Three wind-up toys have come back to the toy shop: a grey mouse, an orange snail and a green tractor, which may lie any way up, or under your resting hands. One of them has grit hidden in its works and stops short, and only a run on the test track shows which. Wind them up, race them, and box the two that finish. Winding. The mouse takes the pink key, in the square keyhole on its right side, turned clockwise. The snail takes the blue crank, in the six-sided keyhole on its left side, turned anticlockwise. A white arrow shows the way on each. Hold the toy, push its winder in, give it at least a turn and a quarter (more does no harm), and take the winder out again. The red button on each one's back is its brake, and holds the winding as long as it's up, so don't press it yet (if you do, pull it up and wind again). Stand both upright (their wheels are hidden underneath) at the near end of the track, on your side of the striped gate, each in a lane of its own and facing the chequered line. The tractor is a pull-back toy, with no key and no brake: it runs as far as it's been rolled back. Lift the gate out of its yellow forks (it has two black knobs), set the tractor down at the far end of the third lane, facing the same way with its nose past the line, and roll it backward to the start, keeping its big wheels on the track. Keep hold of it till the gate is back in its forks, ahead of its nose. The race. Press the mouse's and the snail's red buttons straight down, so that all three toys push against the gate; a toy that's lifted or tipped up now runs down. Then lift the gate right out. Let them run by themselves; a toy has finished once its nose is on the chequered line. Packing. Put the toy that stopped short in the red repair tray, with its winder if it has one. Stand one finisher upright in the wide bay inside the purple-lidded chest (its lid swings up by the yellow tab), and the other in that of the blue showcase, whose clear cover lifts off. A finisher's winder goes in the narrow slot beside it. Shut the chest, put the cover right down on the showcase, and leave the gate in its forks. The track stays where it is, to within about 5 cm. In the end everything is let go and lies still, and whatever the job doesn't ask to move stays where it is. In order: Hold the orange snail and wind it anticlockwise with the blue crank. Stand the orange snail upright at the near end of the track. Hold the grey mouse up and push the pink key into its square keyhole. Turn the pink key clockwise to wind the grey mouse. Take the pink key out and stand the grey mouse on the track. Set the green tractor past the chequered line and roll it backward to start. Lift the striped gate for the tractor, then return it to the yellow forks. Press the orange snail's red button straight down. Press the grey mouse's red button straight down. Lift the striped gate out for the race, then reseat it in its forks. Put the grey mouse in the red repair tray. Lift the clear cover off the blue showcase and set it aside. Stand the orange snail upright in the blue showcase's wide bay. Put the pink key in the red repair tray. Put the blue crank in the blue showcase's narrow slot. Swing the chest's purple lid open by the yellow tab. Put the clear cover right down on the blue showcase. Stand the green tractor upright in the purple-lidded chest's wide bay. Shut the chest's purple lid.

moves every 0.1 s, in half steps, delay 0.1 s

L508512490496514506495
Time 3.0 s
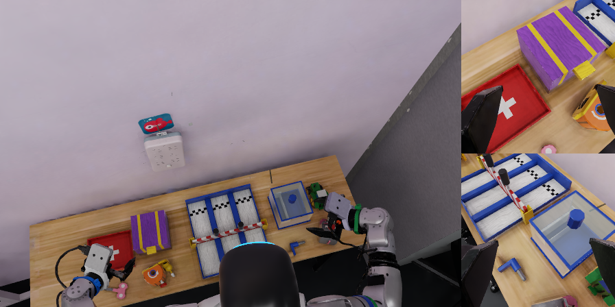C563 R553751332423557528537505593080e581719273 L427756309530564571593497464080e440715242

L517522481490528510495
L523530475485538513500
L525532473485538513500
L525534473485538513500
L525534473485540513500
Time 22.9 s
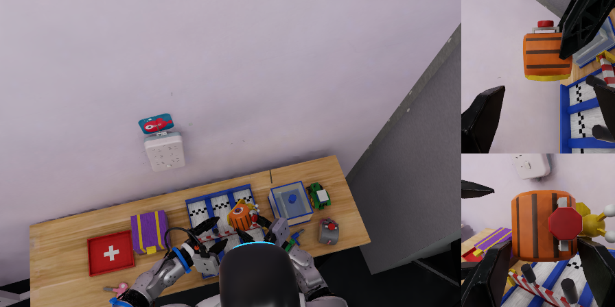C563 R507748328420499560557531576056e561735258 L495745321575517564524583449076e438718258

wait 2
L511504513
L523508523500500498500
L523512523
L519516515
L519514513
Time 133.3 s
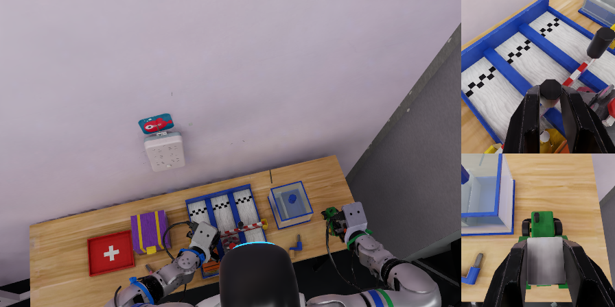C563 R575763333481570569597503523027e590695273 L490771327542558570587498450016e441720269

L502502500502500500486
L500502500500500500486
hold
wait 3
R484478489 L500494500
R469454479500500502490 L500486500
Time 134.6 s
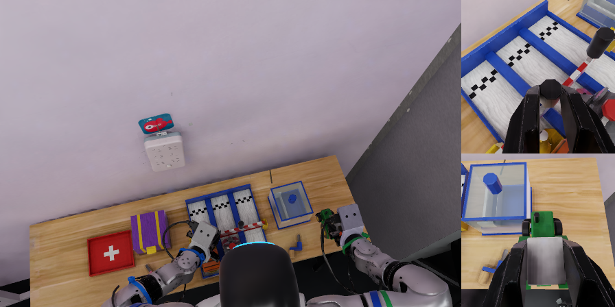C563 R568753328480570569597504523027e590684271 L490768327542558570586498450016e440718269

R449476474 L502482502
R443488479500498506490 L502478502
R435496481 L500472502
R413496478 L500466502502500496490
R435496483 L500474502
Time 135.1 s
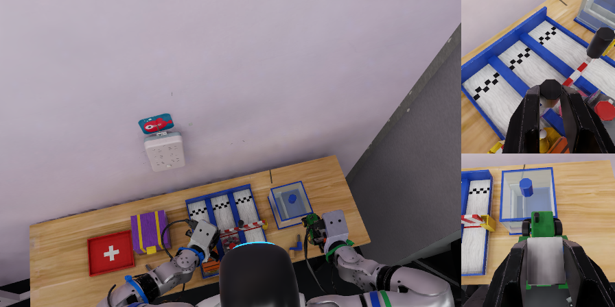C563 R553748323479569570597507522027e589685272 L490764326542558570586498449016e438716269

R438498497 L494470498502500492490
R433500511 L486464491503500486490
R411500516 L483454487505498482490
R446502507 L494462494507500484490
R453504516500498496490 L480468489507498488490
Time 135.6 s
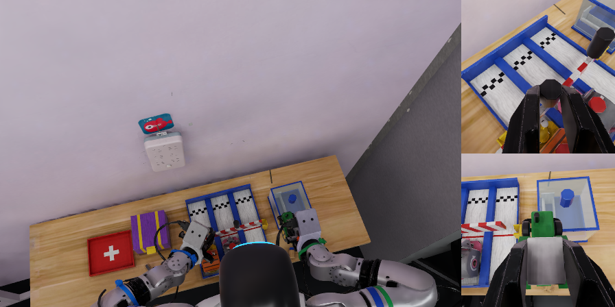C563 R540747325478568570597508523027e588697277 L487759324545555570586493450016e434711266

R450504532 L463474480506498490490
R426502543 L449474472506498490490
R457506526 L471474485508500490490
R461516528e460544534 L465476482508500496490
R454522540500500494490e450544536 L453478474506500504490
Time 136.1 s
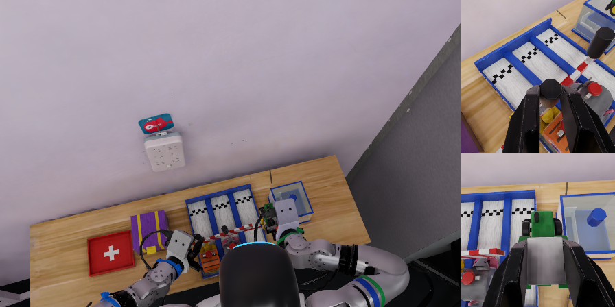C563 R529748332479568570597507522027e581708287 L479755319547550572587488451016e431704260

R435520555 L438480463504502510490
R464510544504500496490 L463480478504502504490
R468526537 L467480474502504506490
R460536538504496496490 L460484466499504512490
R448540546506494498490 L448486456495504516490
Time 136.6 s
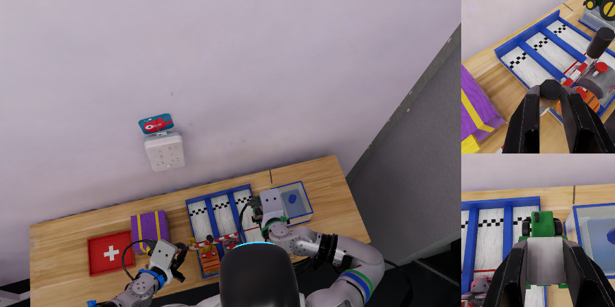C563 R521755341481570569598506521027e572715293 L468753311544554572587494451016e429694256

R466530538506496496490 L467484468500504510490
R475526529504498496490 L485488485
R475524523504496498490 L496496496
R471522519506494500490 L496500498
R477516517506496500490 L496502496
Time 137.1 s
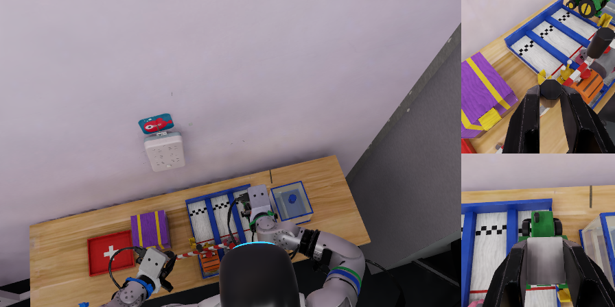C563 R516764347483570569598503520027e563719296 L463751307542556571586499449016e429686256

R475508515506496502490 L496502496
R475506511504494500490 L496502496
R476504509506494500490 L496502496
R476502509506494500490
R473500511506494502490
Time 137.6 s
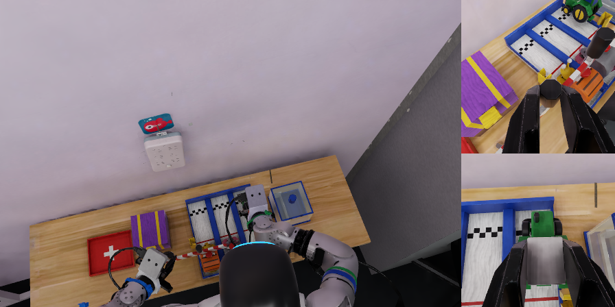C563 R515769349484570570598503520027e560721297 L463751306542557571586499449016e429685256

R476502509504494502490
R476496507504494502490
R478490505506494502490
R476488503506492502490
R476486503506492502490
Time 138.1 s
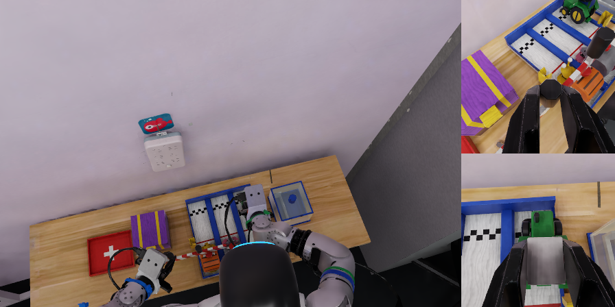C563 R514771350484570570598503519027e558722297 L462751306542557570586499449016e429685256

R478488501504492502490
R476488501504494502490
R480490501504494502490
R488492499
R498496502
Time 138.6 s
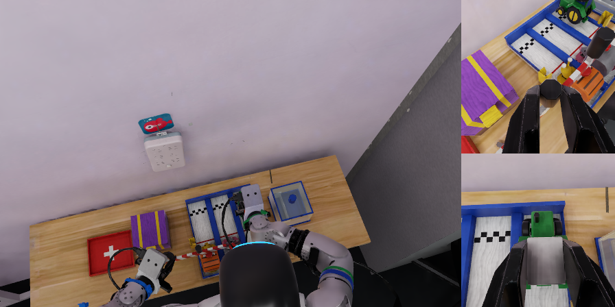C563 R512770350481569570597504522027e558722297 L462751306542557570586499449016e429685256

hold
hold
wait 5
R502508502
R502516506
R502522504498500500490
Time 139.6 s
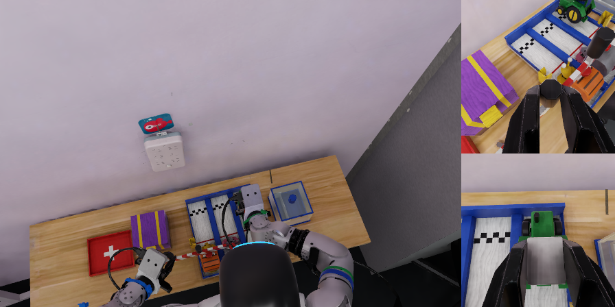C563 R512770351482568571597503523027e557722297 L462751306542557570586499449016e429685256

R498526498
R500524492496500500490
R503522488496500498490
R505520486494500498490
R505522484492500498490
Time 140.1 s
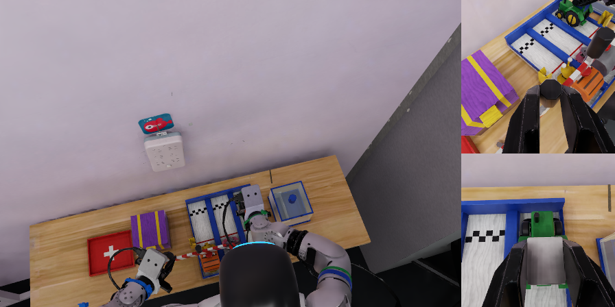C563 R512773351482569570597502523027e556723297 L462751306542557570586499449016e429685256

R507526480490500498490
R509530478490500496490
R509530478490500496490
R509528478490500496490
R505528476490500498490
R505528476490500498490
R507528476490500496490
R507528476490500496490
R509528476488500495490
R507530476488500495490
R507530476488500495490
R510528466488498495490
R512528455488498495490
R515526441488498495490
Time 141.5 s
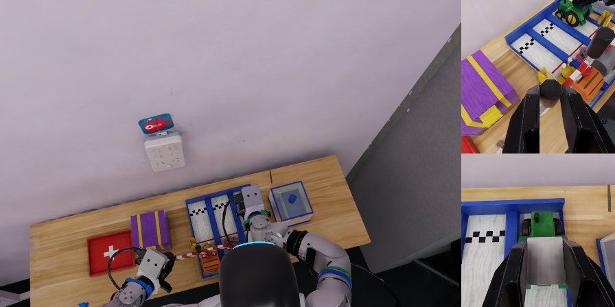C563 R512773351482568571597503523027e557723296 L462751306542557570586499449016e429685256

R515526435488498495490
R517526431488498495490
R517526431490498496490
R515524429490498496490
R517524429490498496490
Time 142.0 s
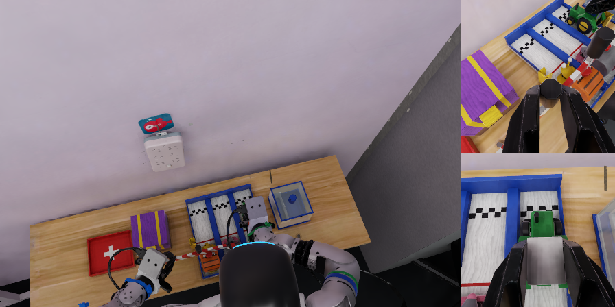C563 R515773342482569570597503522027e562724292 L462751306542557570586499449016e429685256

R517524429490498496490
R517524431490498496490
R517522431490498496490
R517522429490498496490
R515522433490498494490
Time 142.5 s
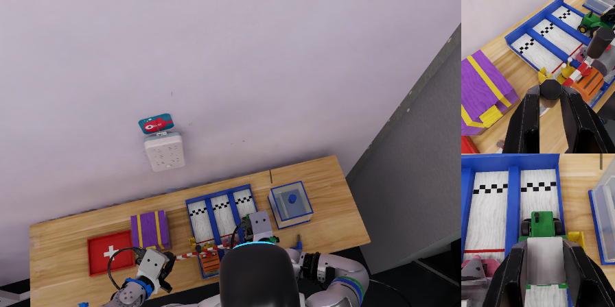C563 R517773331481569570597504522027e567725287 L462751306542557570586499449016e429685256

R515522439490498494490
R515522445490498496490
R510520454490498496490
R510520458490498496490
R510520460490498496490
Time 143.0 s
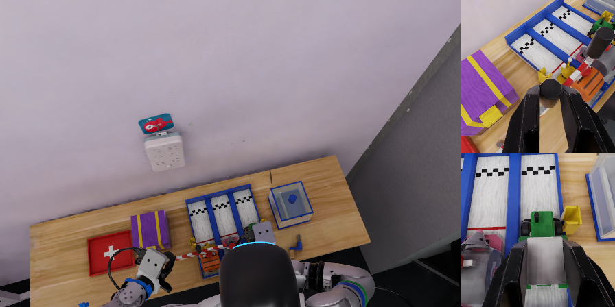C563 R519773325482569570597503523027e569726284 L462751306542557570586499449016e429685256

R510520458490498496490
R510520458490498496490
R512520459490498496490
R510520460490498496490
R510520466490498496490e505508478
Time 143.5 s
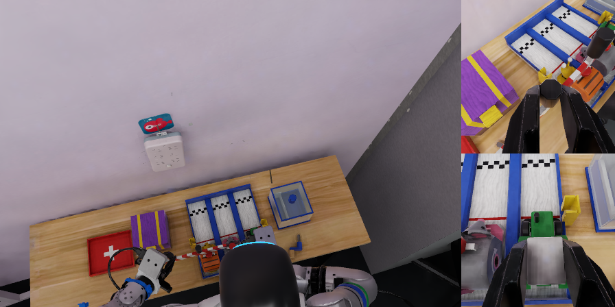C563 R519773322481569570597503523027e570726282 L462751306542557570586499449016e429685256

R507520472492500496490
R507520474490498496490
R507520476490498496490
R507520474490498496490
R507518476492500496490
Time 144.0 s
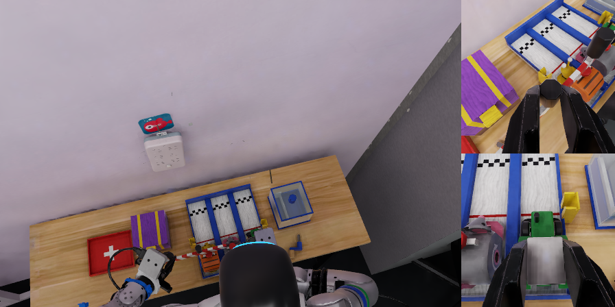C563 R520773321481569570597503523027e571726280 L462751306542557570586499449016e429685257

R507518476492500496490
R507518478492500496490
R505518478490498496490
R505520478490498496490
R505518478490498496490 L523492519500506498490
R505518478492500496490 L546484536502510496490
R505518478492500496490 L566478547504514494490
R507518478492500496490 L545488528500510496490
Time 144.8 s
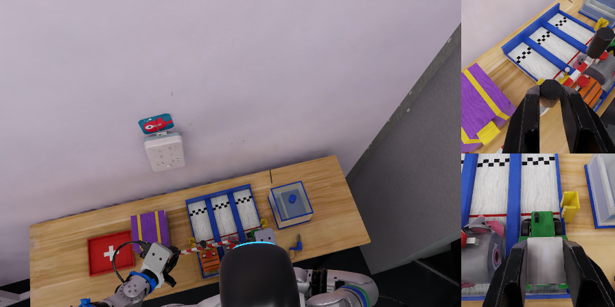C563 R520773321482569570597503523027e571726280 L467749310545555570584500446016e429687258

R505518478490498496490 L545496530500506500490
R507520478490498496490 L552500538
R507518478492498496490 L568496551504502502490
R505518478492498496490 L543500530
R507518480492498496490 L539516526496496504490
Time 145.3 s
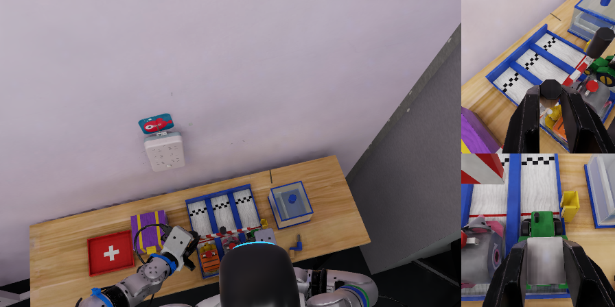C563 R520773321482569570597503523027e570726280 L479748319549553569582500442016e429697261

R507518478492498496490 L541528532496490502490
R507518478492498496490 L550530538496490500490
R507518478492498496490 L525526521496492506490
R507520478490498496490 L513528513496496504490
R507520478490498496490 L510532510498496502490
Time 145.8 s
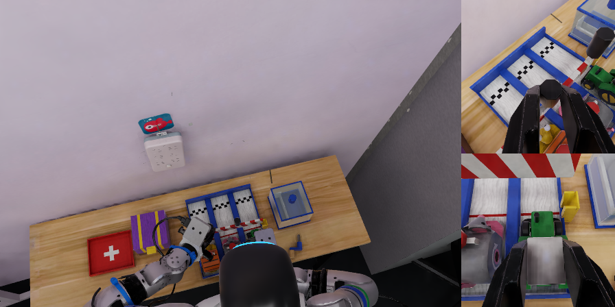C563 R520773321482569570597503523027e571726280 L488753325545556570585499447016e433709267

R507518478492498496490 L513530513
R507518478492500496490 L509524512502498502490
R507518478492500496490 L509516512
R507520478490498496490 L509510512
R505520478490498496490 L509506512502498498490
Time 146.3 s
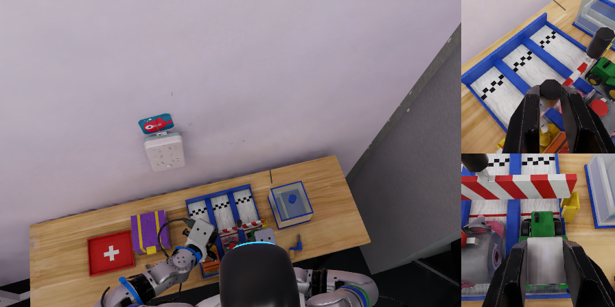C563 R520773321481569570597503523027e571726280 L489761326542559569586498449016e436714268

R505518478490498496490 L509504512
R507518478492500496490 L511504513
R507518478492500496490 L512504511
R505518478492498496490 L510498510
R505518478490498496490 L510492508
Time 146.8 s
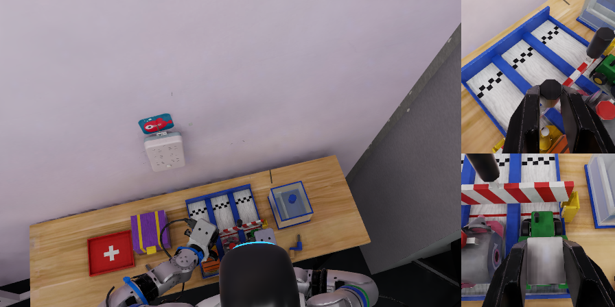C563 R520773321481569570597503523027e571726280 L489764327541559569587498450016e438717269

R507520478490498496490 L510488508
R505518478492498496490 L510488508
R505518478492500496490 L510488508
R507518478492500496490 L510488506
R507518478492498496490 L508490506
R505518478490498496490 L506492504
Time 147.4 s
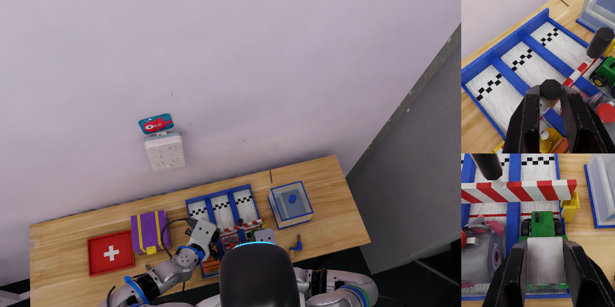C563 R520773321482569570597503523027e570726280 L490764327541559570587498450016e438717269

R505520478490498496490 L504494504
R507518478492498496490 L502496502
R505518478492498496490
R505518478492498496490
R507518478492498496490
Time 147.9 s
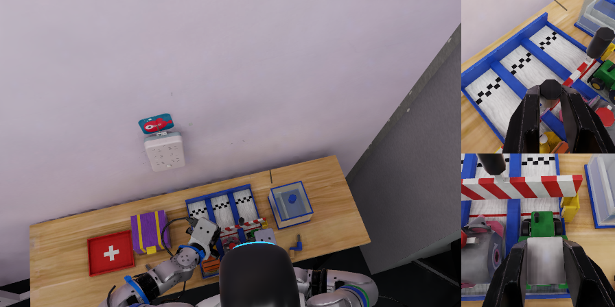C563 R520773321482569570597503523027e571726280 L491763328542557570586498450016e439717269

R507518478490498496490
R505518478490498496490 L498506498
R505518478492498496490 L496510494
R507518480492500496490 L496516496
R505518480492500496490 L496522494
R505518478492498496490 L498520496
R507518478492498496490 L496520494
R505518478492498496490 L498520496
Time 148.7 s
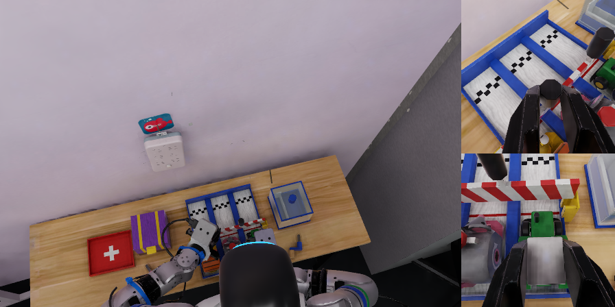C563 R520773321482569570597503523027e570726280 L490765328542557571586499450016e439718268

R507518478490498496490 L498518494
R507520478490498496490 L496520494
R505518478492498496490 L494522496
R507518480492500496490 L500500500500500500490
R507518478492500496490 L500500500500500500490
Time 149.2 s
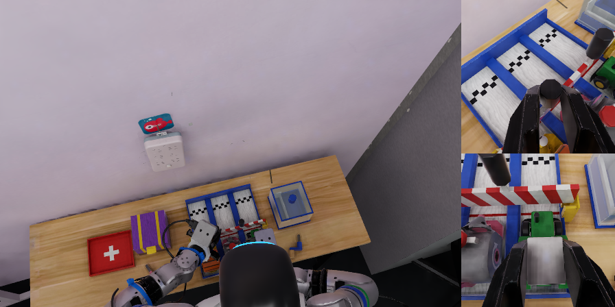C563 R520773321481569570597503523027e571726280 L491767328543555571586497449016e440719268

R507518478492498496490 L500500496
R505518478492498496490
R505520478490498496490 L498502498
R507520478490500496490 L498494496
R505518478492498496490 L496486496
R505518478492500496490 L494482492496500502490
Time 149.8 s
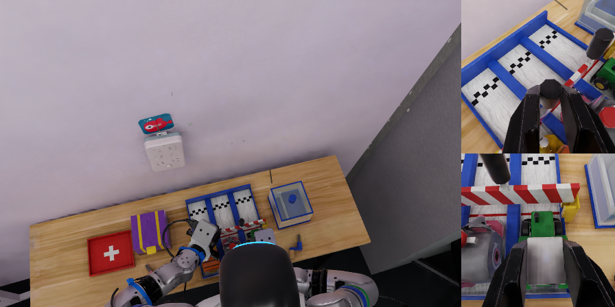C563 R520773321481569570597503523027e571726280 L491766328543555571586498449016e440719268

R507518478492498496490 L492484490494500504490
R507518478492498496490 L496490492
R505520478490498496490 L498496496
R507520478490500496490
R507518478492498496490 L496502498
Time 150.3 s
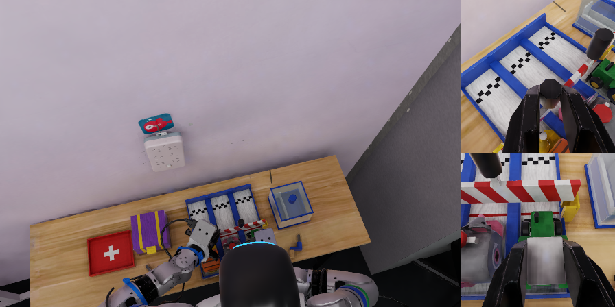C563 R520773321481569570597503523027e571726280 L490763327543556570586498449016e438717268

R505518480492500496490 L496502498
R505518478492498496490 L498502498
R507518478492498496490
R507518478492498496490
R507518478490498496490
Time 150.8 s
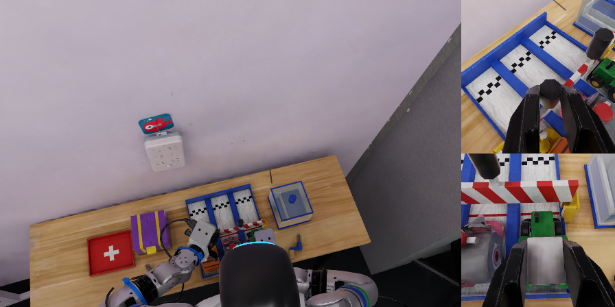C563 R520773321482569570597503523027e570726280 L490763326543557570586498449016e438717268

R505520478490498496490
R505518478490498496490
R507518480492500496490 L500506502504500498490
R507518480492500498490 L502512504510500498490
R507518480492500498490 L500512504510500500490
R505518478492498496490 L502512500
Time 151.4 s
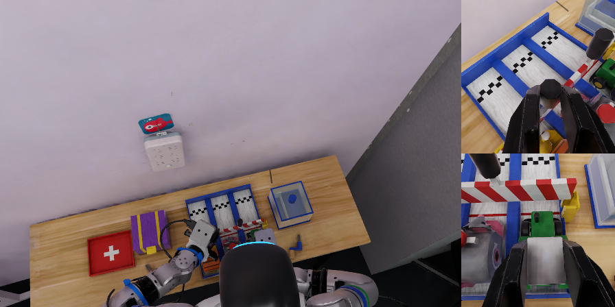C563 R520773321482569570597503523027e571726280 L490764327542555572587499450016e439717267

R507518478492498496490 L502514498
R507518478490498496490 L504514498
R507520478490498496490 L502516498
R507518478492500496490 L502516498
R507518478492500496490 L502514498
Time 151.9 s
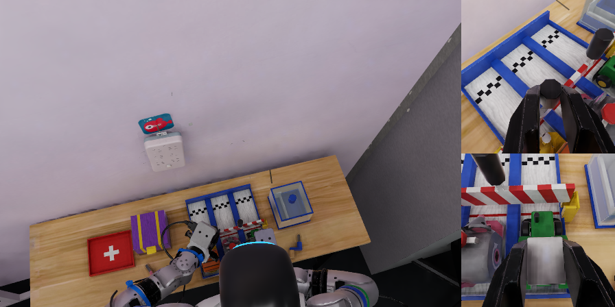C563 R520773321481569570597503523027e571726280 L490766327543554573586500450016e440719267

R505518478492500496490 L500516498
R505518478490498496490 L500518498
R507520478490498496490 L500514498
R505518478492498496490 L500514498
R507518480492498496490 L502516498
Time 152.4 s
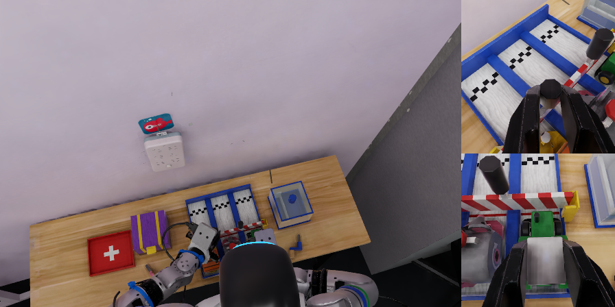C563 R520773321482569570597503523027e571726280 L490769327543554572586500449016e441720267

R507518480492498496490 L502514498
R505518478492498496490 L500510498
R507518480492498496490 L500504498
R507518480492498496490 L502504498
R507518478490498496490
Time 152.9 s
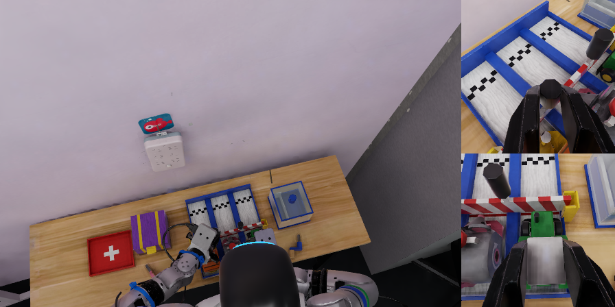C563 R520773321481569570597503523027e571726280 L490771327543554572586500449016e442721267

R507518480492500496490
R507518480492500496490
R505518480492500496490
R505518478492498496490
R505512488494498498490
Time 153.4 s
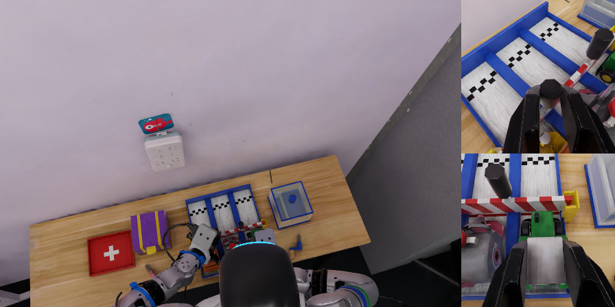C563 R520773321482569570597503523027e571726280 L490771327543553573586500449016e442721267

R502506498498498498490
R502508496498498498518 L498502498498500500520
R502508494496500498518 L498502498498500500520
R502508492496500500515 L500502498498500500515
R500506492
